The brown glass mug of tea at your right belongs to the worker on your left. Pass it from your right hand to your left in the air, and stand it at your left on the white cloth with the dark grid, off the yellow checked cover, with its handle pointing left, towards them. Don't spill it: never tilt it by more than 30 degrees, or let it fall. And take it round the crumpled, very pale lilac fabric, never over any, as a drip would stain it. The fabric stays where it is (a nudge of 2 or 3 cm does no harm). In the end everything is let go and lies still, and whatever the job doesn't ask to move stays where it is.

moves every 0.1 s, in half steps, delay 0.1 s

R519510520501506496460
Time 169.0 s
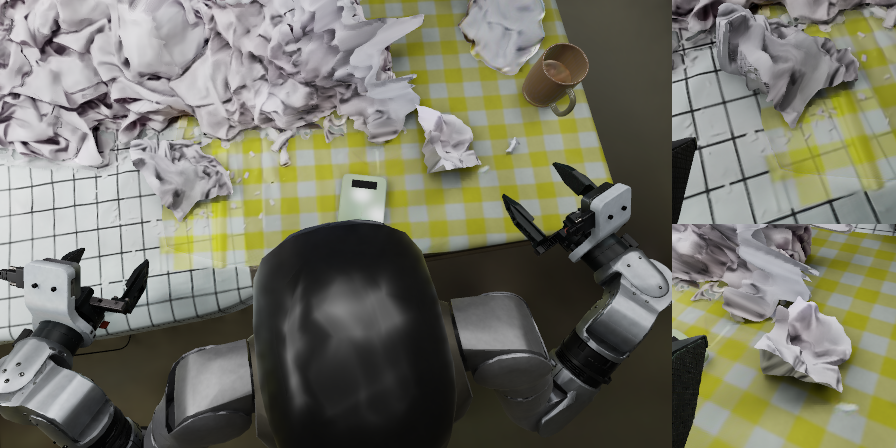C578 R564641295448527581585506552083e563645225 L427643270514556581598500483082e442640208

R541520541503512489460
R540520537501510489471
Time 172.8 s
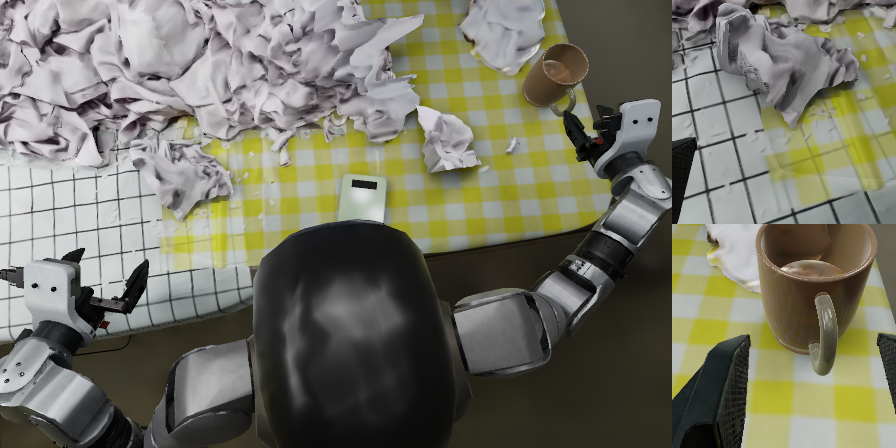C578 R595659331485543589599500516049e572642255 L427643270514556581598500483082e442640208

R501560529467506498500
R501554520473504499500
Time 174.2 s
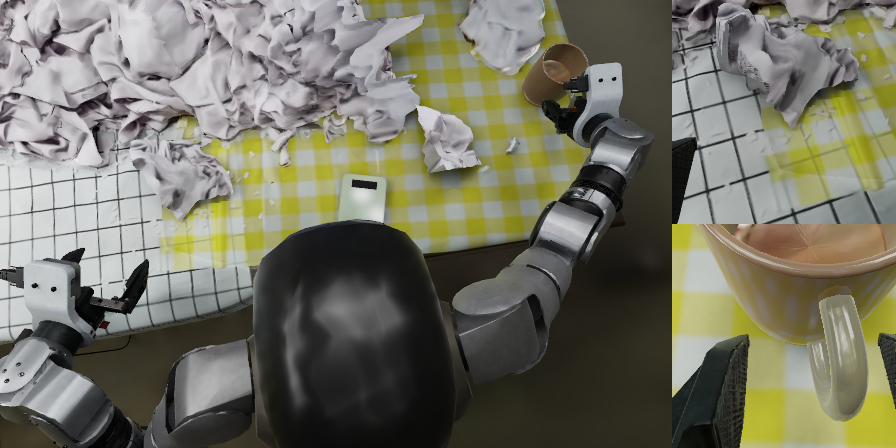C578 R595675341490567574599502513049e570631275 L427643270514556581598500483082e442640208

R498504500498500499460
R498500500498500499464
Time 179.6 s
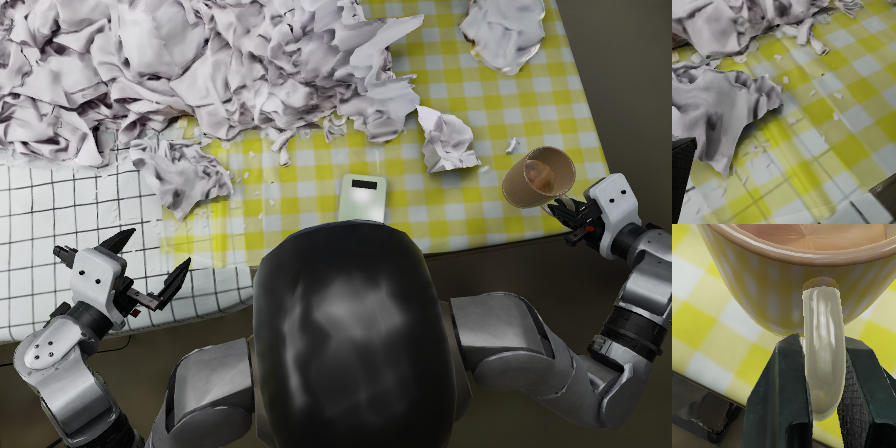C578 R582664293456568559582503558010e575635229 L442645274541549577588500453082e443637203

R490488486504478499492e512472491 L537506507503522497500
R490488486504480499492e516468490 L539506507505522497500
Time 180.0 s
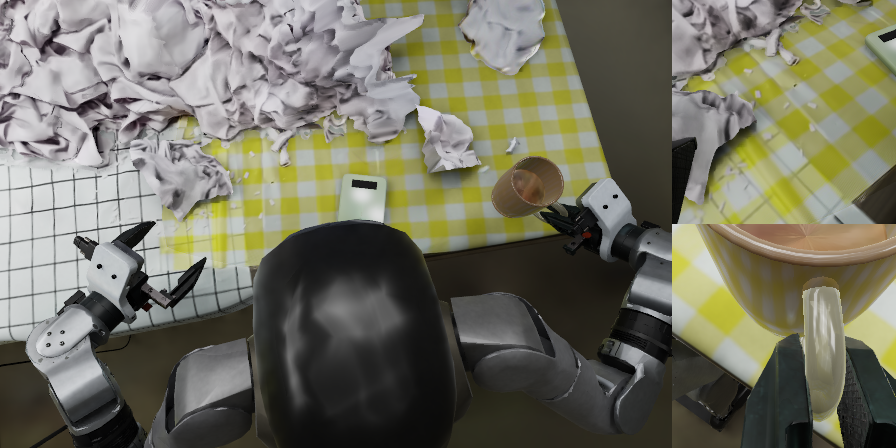C578 R578664290448568551572503569010e577631228 L447646276550547573582501443082e443638204

R479488491504476499492 L537506507503520495500
R477488489504478501492e511472495 L537504507504520493500
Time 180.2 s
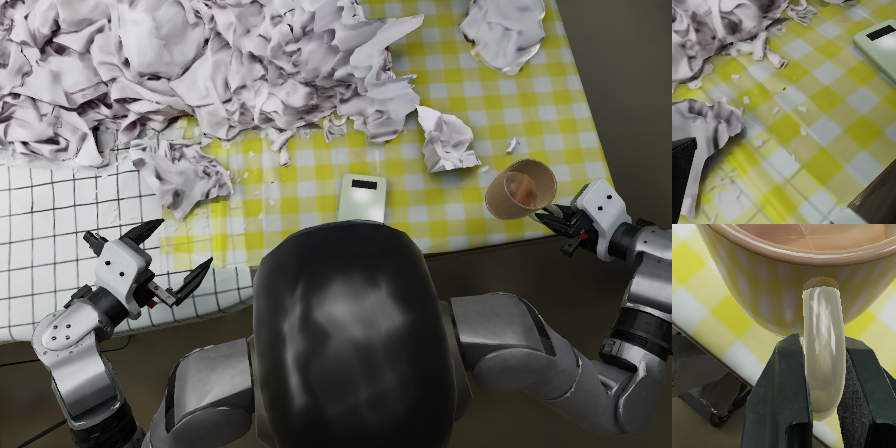C578 R576664289444567548567503574010e577631228 L450647276554546570579501439082e442637205

R475488492504480499492e513466495 L532504506505518495500
R472486495504480501492 L530506505503518497500
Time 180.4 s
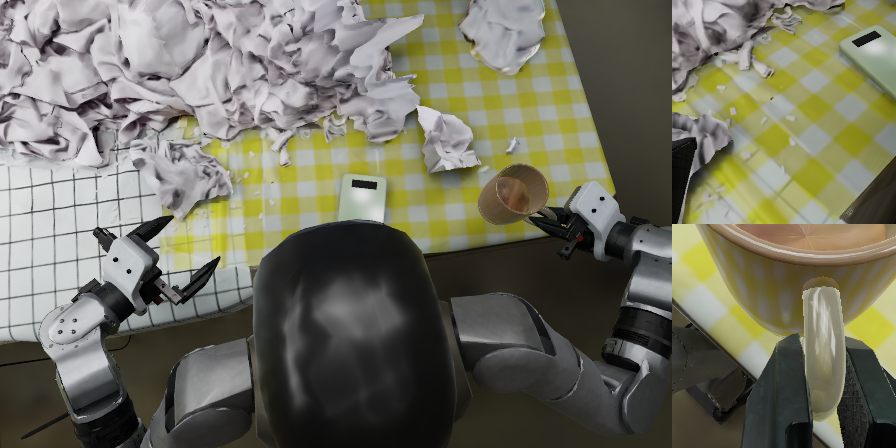C578 R573664287441568543561503579010e578629228 L453647277558544568576500435082e442638205

R472486497507482502492 L530506503501516498500
R474488496506484500492 L530504505501516498500
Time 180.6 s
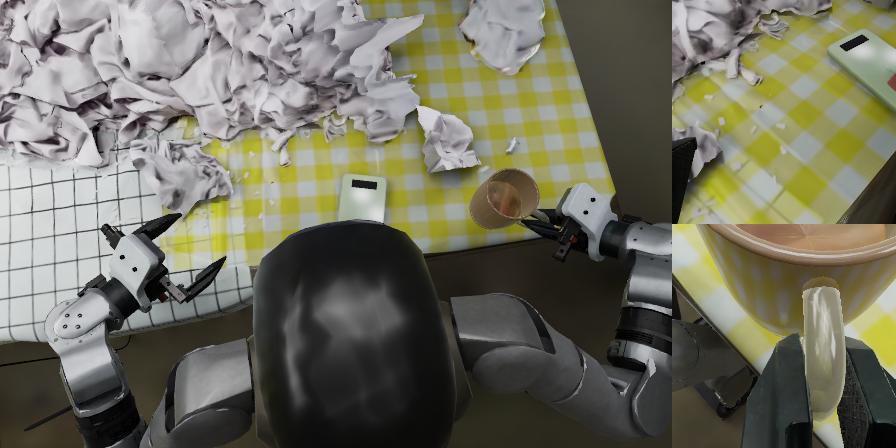C578 R570664287437568539555503583010e579627228 L455647277562543566573500432082e441638206

R474488496504484501492e510474500 L530504505503516495500
R474490496504484499492e513470501 L530504505503518495500
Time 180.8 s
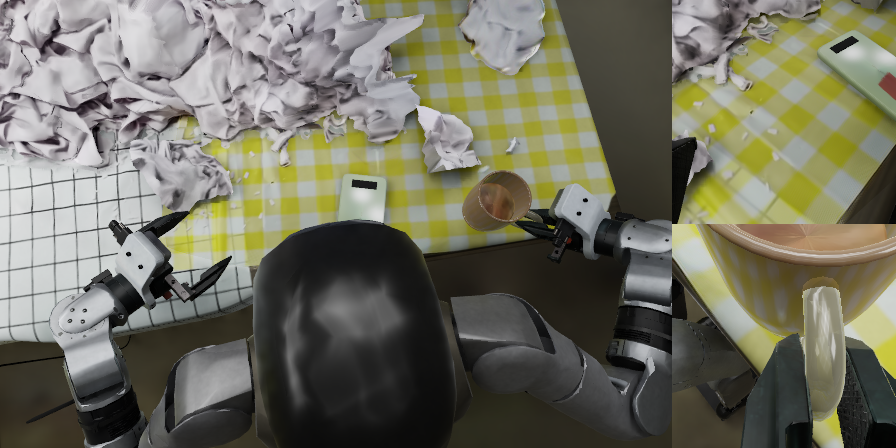C578 R567663286435567535550503587010e579626228 L457647278564542564570500429082e441639207

R472488497502484501492 L530504503503518495500e488496509
R471488501505486503492 L528504503501516498500e488494509
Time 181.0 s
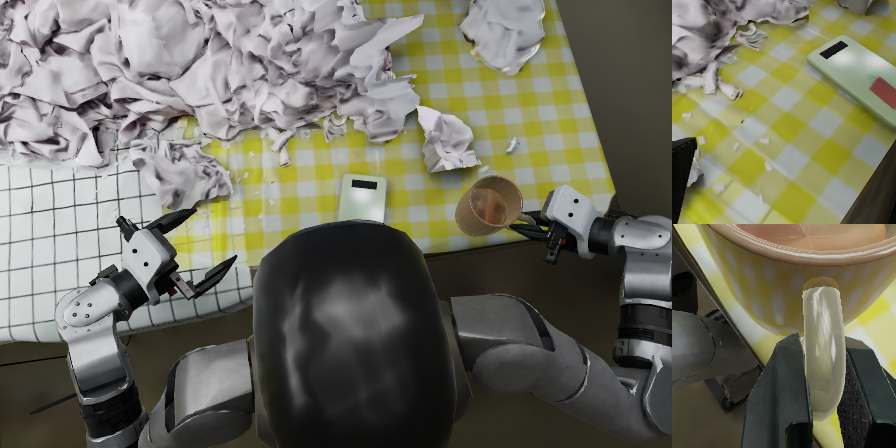C578 R564663285433568530544503590010e580624228 L459648278568541561567500426082e440639208

R473488500504486501492 L528502503503514497500
R473490500504486501492 L528502503503514495500
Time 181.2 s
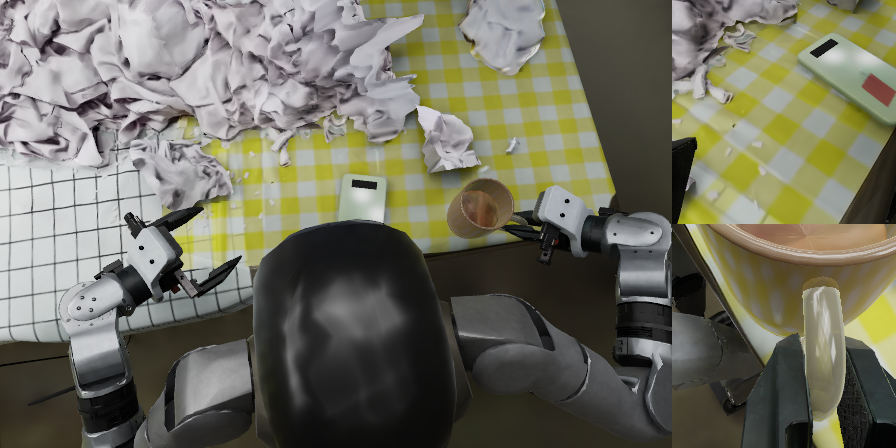C578 R561663284431568527539503592010e581624229 L460648279570541558564501423082e439638209

R473490500504486501492e508478508 L526502504503514495500
R473490500504486501492e511476510 L524502504503514495500
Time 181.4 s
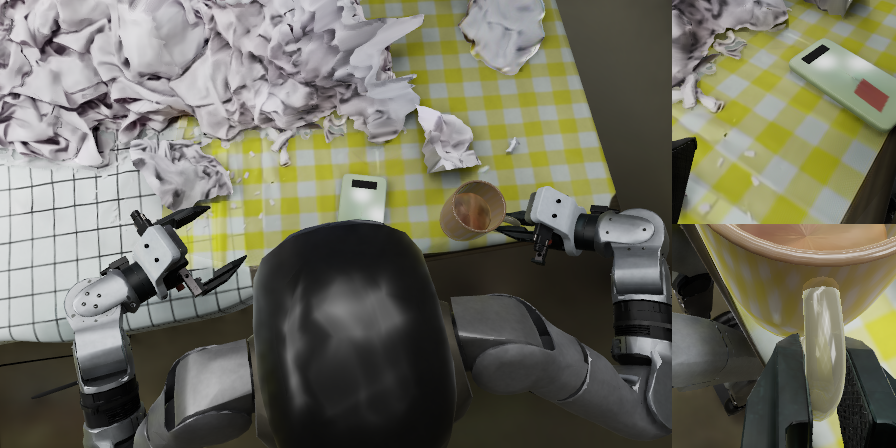C578 R558663284430567523534503594010e581623229 L462649279573540556561500421082e439639210

R472488503505488503492 L526502504501514496500
R470490503505490503492 L526502504501514498500
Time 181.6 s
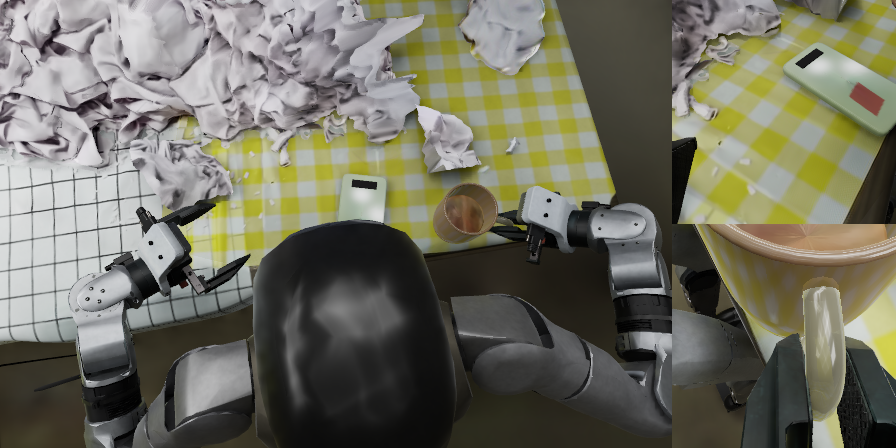C578 R556663284429568519528503596010e582621230 L464649280575538554559500419082e438639211

R472492503502490501492 L525502502501514498500
R470492505502488501492 L525502502503514497500
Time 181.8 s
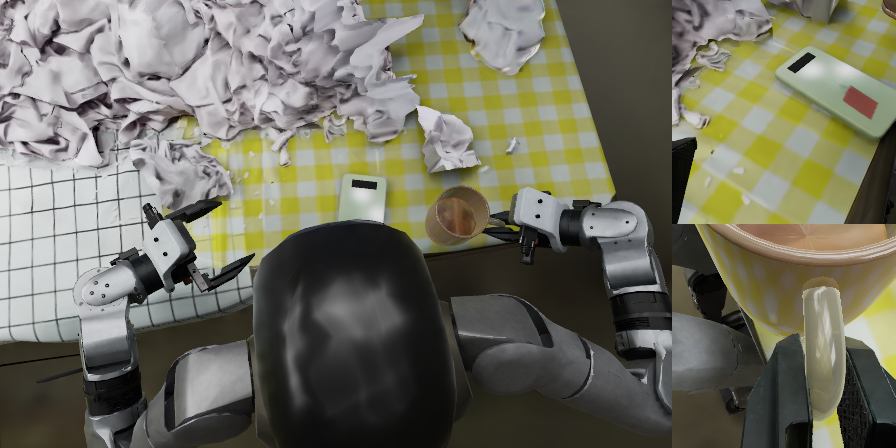C578 R553663283428567516524503597010e582621231 L466649280577538552556500417082e438640212

R472492505502490501492 L525502502503514497500
R472492505502490501492 L525502502501516498500
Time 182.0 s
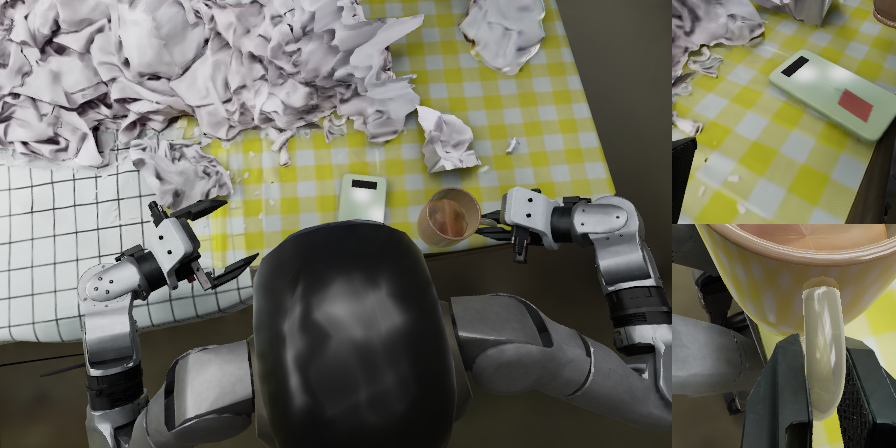C578 R550662283427567512519503598010e583621233 L467649280579537549553500415082e438640213

R472494505502490501492 L525502502501516496500e490498517
R472494505502490501492 L525502502501516496500
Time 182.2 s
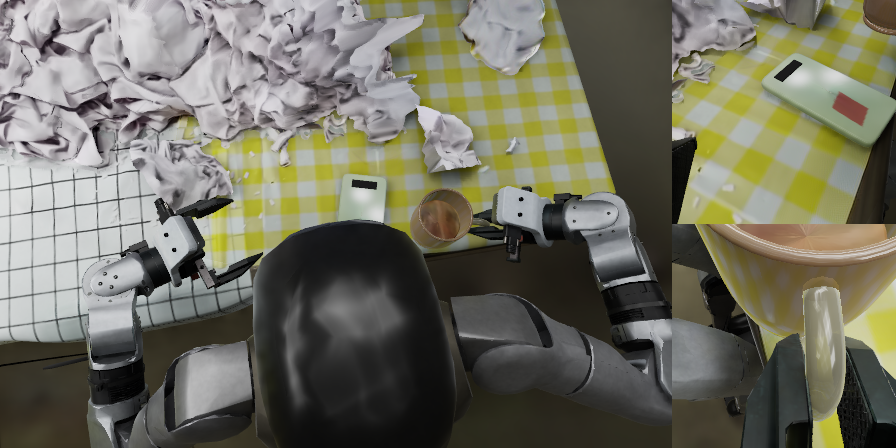C578 R547662283426567509515503599010e583621234 L469650281581537546550500413082e437640215

R472494505502492500492 L527502501503514495500
R472494505502492500492 L528498503503514495500
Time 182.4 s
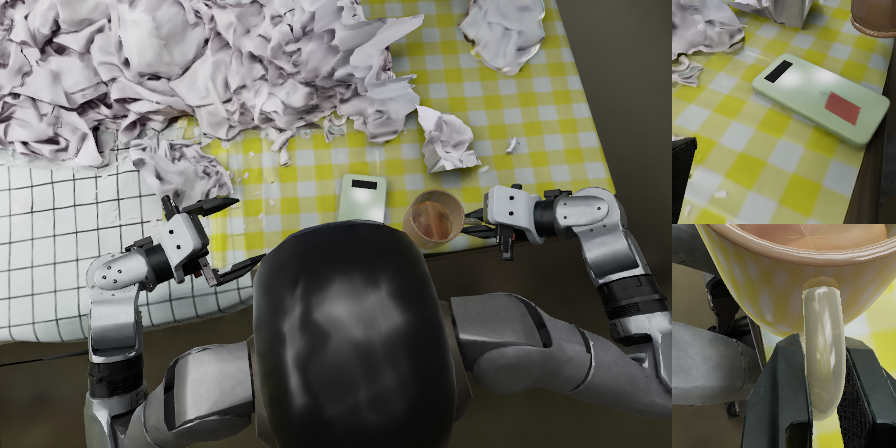C578 R544662283426567506511503599010e583621236 L470650281583536543546500411082e436640216

R470494505502492501492 L526500504503514495500
R470494505502492501492 L526502504501514496500
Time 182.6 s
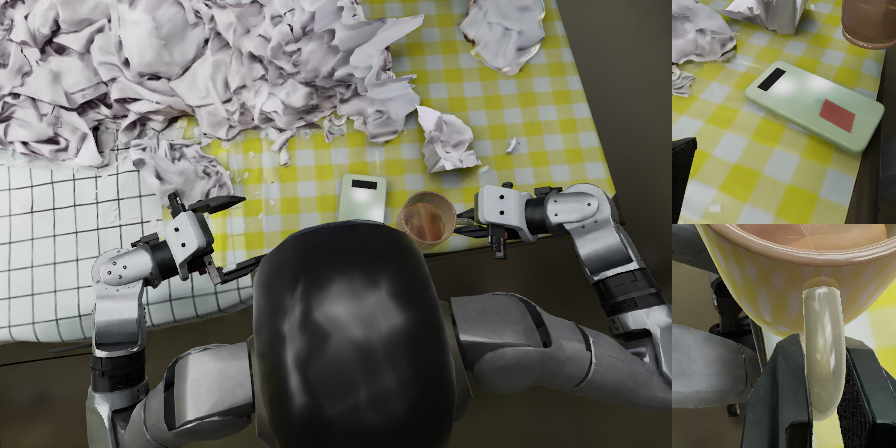C578 R541662283426567503506503600010e584620237 L472650281585535541543500410082e436641217

R471494507500492502492 L525502502501514496500
R469494508500492502492 L527502501501514496500
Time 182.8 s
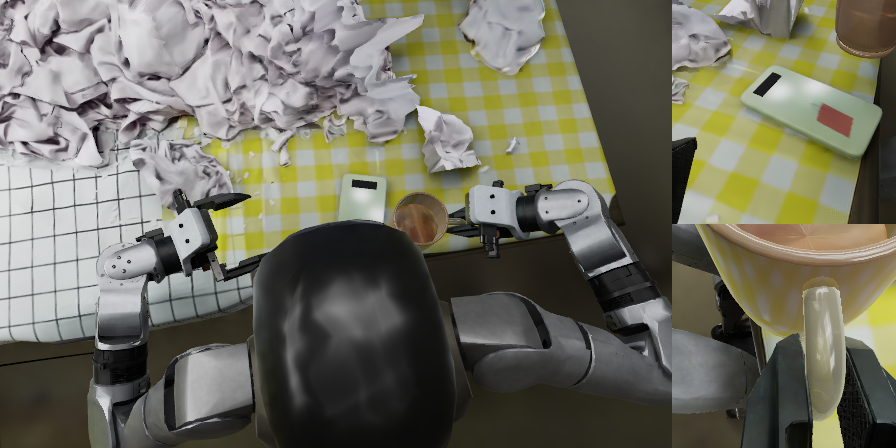C578 R538662283426567500502502600010e584620239 L474651282586534538541500409082e436641219

R469494508500494502492 L525500502503514497500
R468494504500494502492 L525500502503514497500
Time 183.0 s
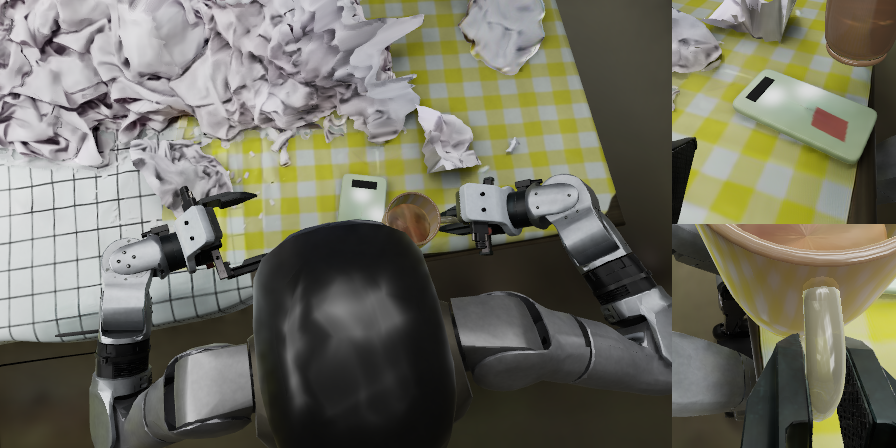C578 R535662283426568498499502600010e584620242 L475651282588533535538500407082e435642221

R468494506500494502492 L525500502503516495500
R467494506501494504492 L527500501501516496500
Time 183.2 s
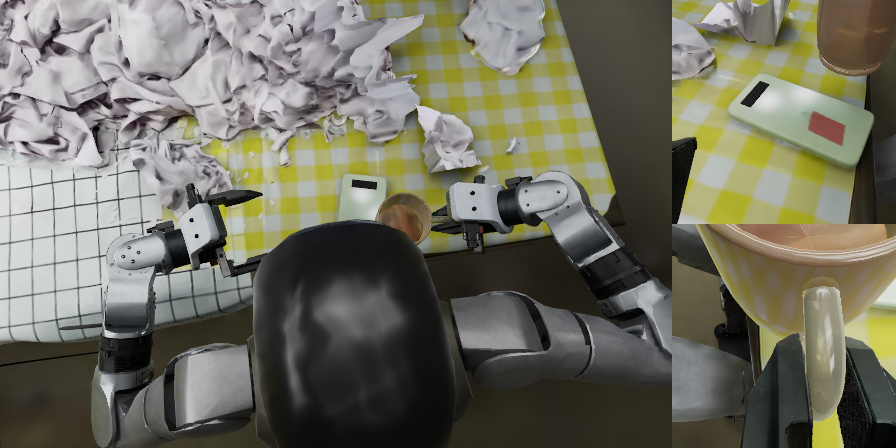C578 R533661283427568495496502600010e584620244 L477651283589532533534500406082e435642222

R467496508499496504492 L527500501501516496500
R468496506499496504492 L527502500501514496500
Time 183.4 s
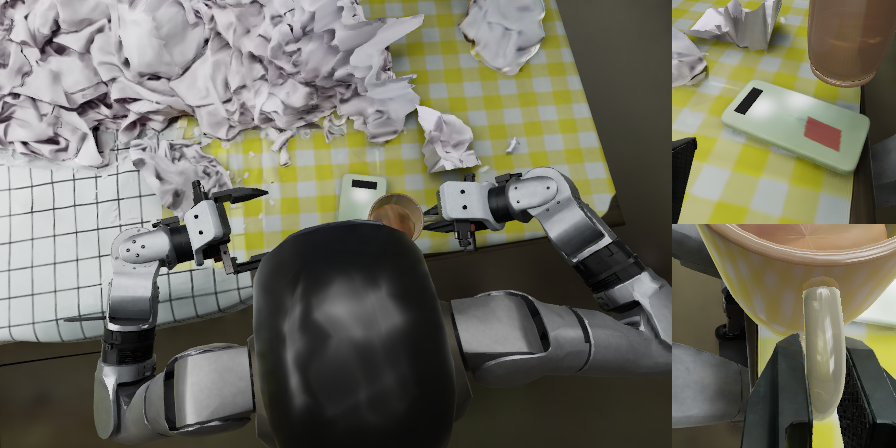C578 R530661283427568493492502600010e584621247 L479651283590531529531500405082e435643224

R468496506499496502492 L525502500503514495500
R468496506499496502492 L525500500503514495500e495498520
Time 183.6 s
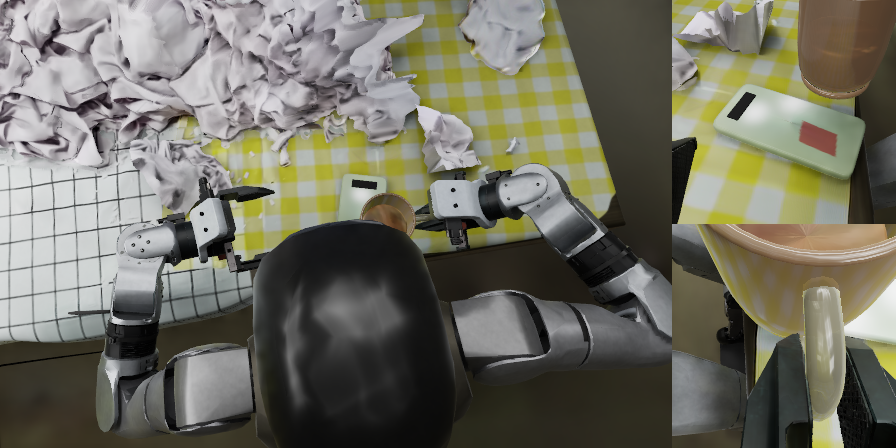C578 R527661284427567491490502599010e584621249 L480652283592530526528499404082e435644226

R469496508499496502492 L523498502503514497500e493496522
R471496507499496502492 L523496500501514496500
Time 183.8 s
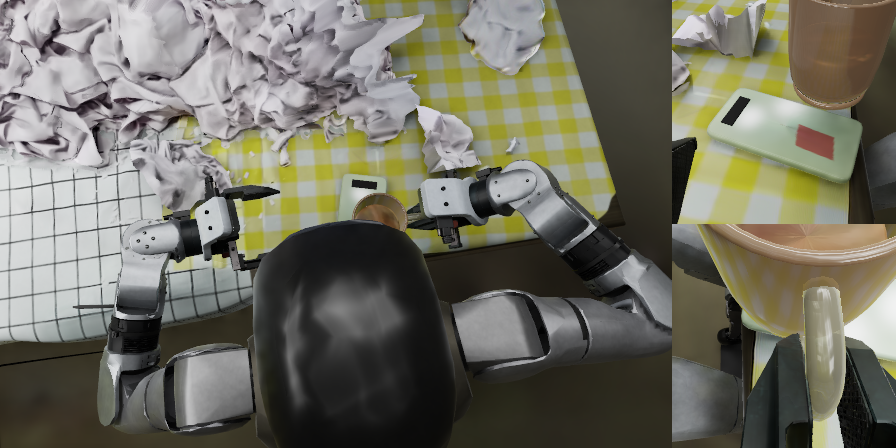C578 R524661284427568489487502599010e583622252 L482652283592530523524500403082e435644227

R473496507 L523494502503512495500
R477496506499500504492 L520496499503510495500
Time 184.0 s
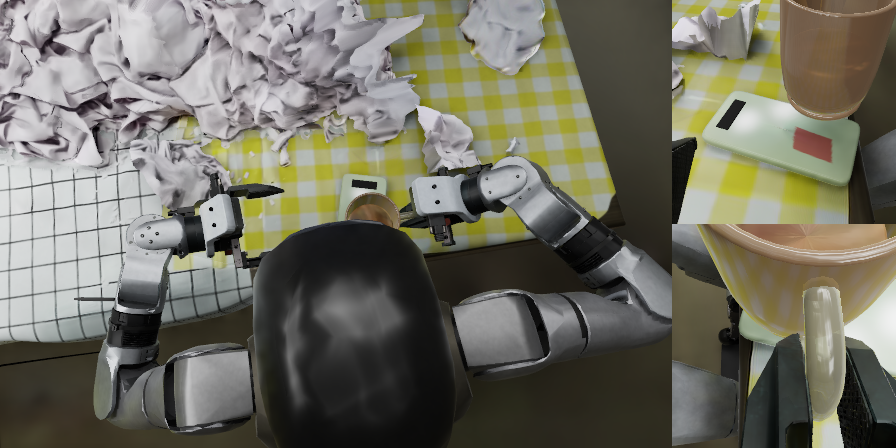C578 R522661284428568488485502599010e583623254 L483653284593530521522500402082e435643229

R477496506499500504492 L518496500503510495500
R477494508 L516496500501510498500
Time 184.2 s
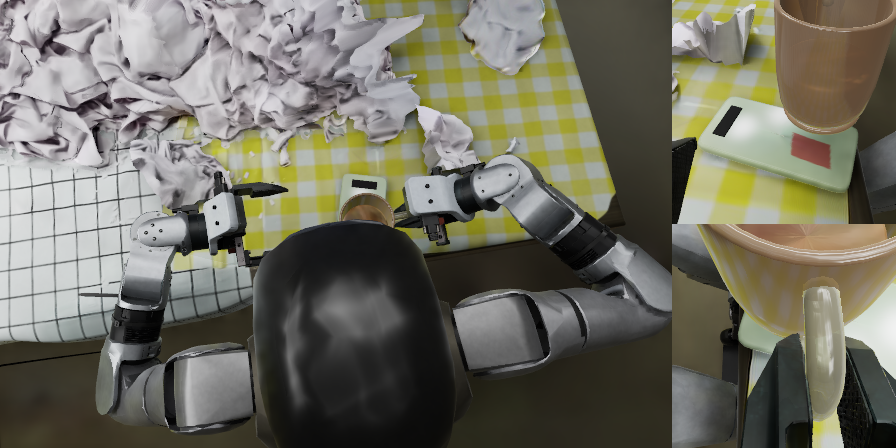C578 R520661284428568486484503599010e582624256 L484653284594528519520499402082e435644230

R478494510501500504492 L516494500501510498500
R482494509 L514496499501508498500
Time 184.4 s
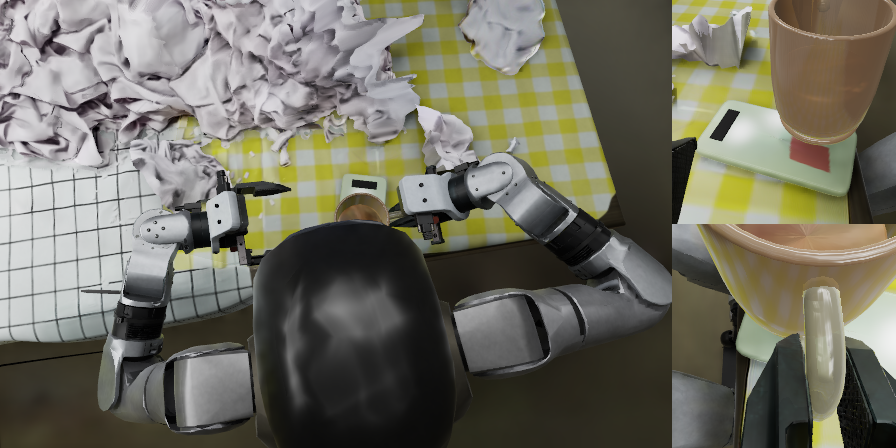C578 R518661284428568486483503598010e582624258 L485653284594528517518499402082e435644231

R482494509501500504492 L514496499501508498500
R484494508 L513496501504508499500e493494512
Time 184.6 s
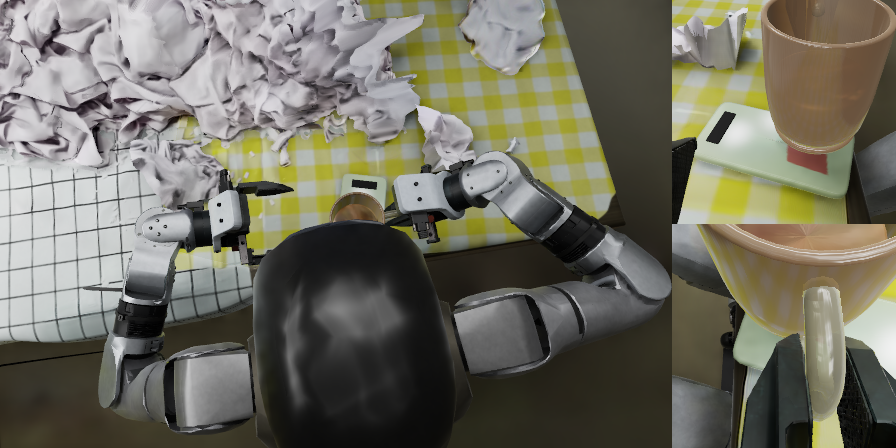C578 R517661285428568485482503598010e581625259 L485653284595528516517499401082e435644231

R484494510501500504492 L513494501504508499500e493492512
R486494510 L512494499503506497500
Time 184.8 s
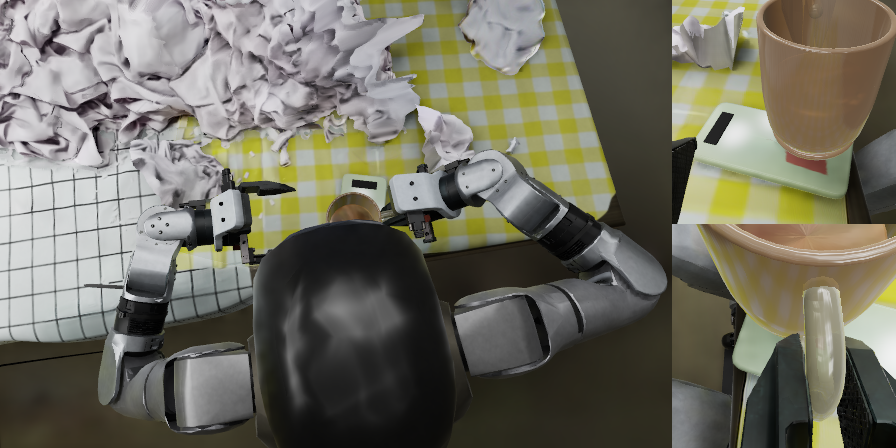C578 R515661285428568484481503598010e580626260 L486653284595528515516499401082e435644232

R486494512503500503492 L515490500503506495500
R488494511 L513490501503506497500
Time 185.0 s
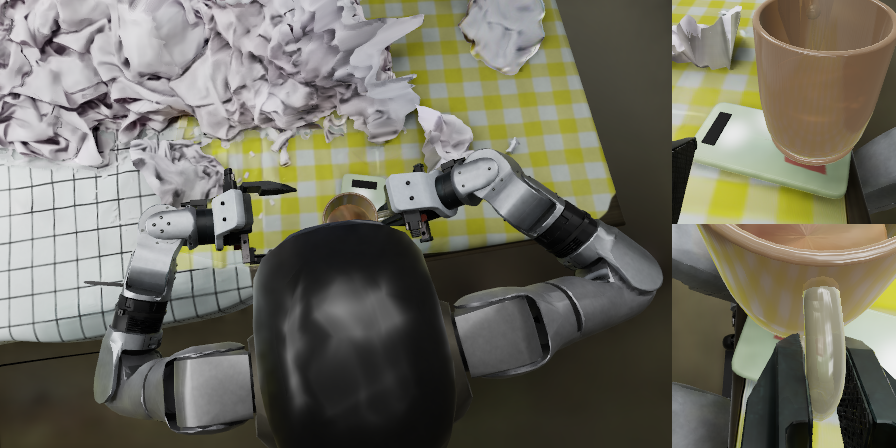C578 R514661285428568483480504598010e580626261 L486653284595528514515499401082e434643233

R488494511 L513492501503506497500
R488494511 L512492499503506495500
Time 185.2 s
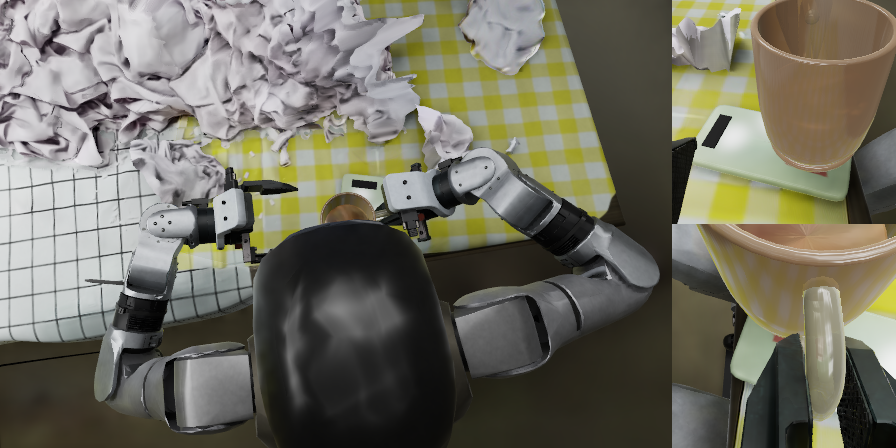C578 R513661285429568483480504598010e579627262 L487653284595528513514499401082e434643233

R488494511503502505492 L512492499503506497500
R491492513503500505492 L513492501503506497500
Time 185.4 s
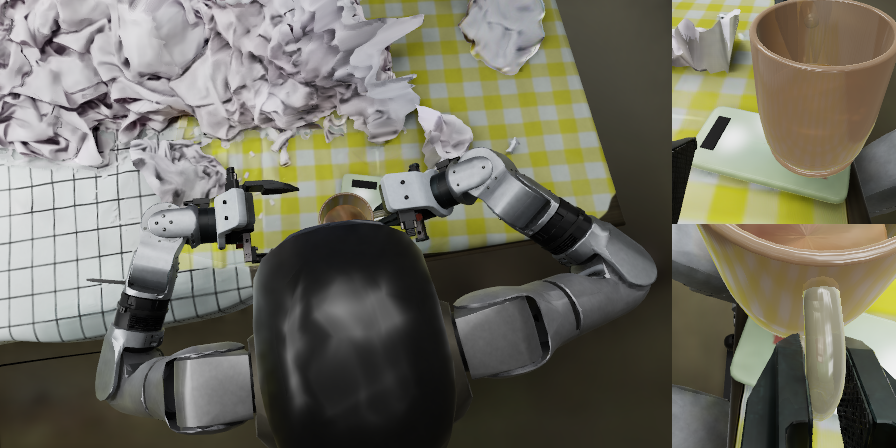C578 R513661285429568482480504598010e579627263 L487653284595527513514499401082e435644233

R493492512 L515494500503508497500
R493492514505502505492 L516494500503510497500
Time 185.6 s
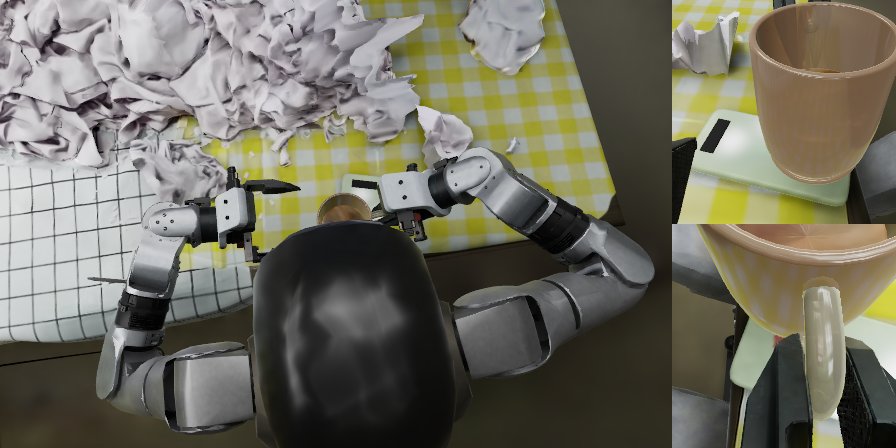C578 R512661285429568482479504598010e579627263 L487653284596527513513499401082e435644234

R493492512503502505492 L516494500503510497500e497496519
R493492512503502505492 L516494500503510497500e495494520
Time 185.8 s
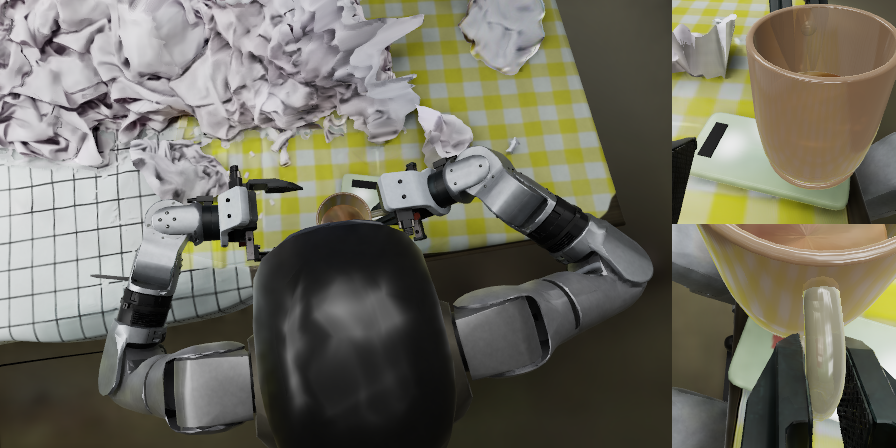C578 R512661285429568482479504598010e579627264 L488654285596526511511499401082e435644235

R493492512 L516494500501510498500
R495492512 L515492500503508495500
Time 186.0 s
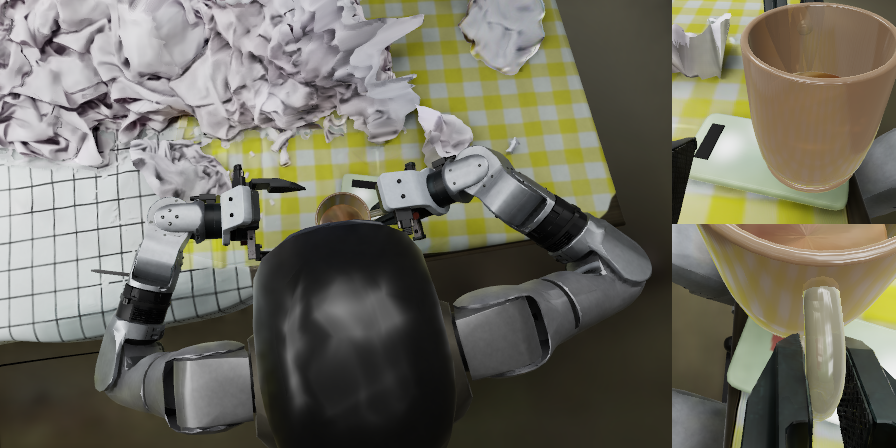C578 R512661285429568481478504598010e578628264 L489654285596526509509499400082e434643236

R495492512505504503492 L510492500501506498500
R497492511505504503492 L508490498
